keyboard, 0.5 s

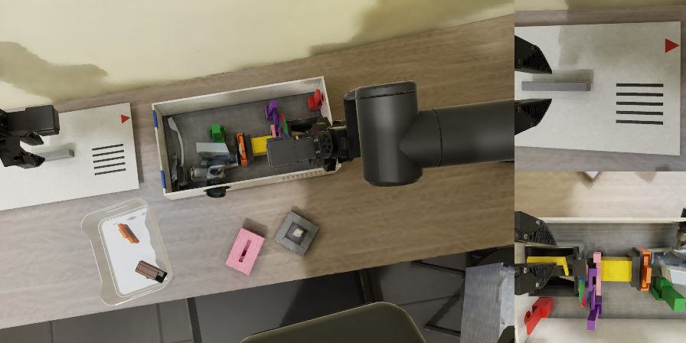R 107 878 202, -16 98 15, -15 -18 97, 21. L -457 901 195, 2 100 1, 16 0 -99, 32. Camera 990, 0 99 17, 100 0 0

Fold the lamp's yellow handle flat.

R> d1 r1 w1 x21
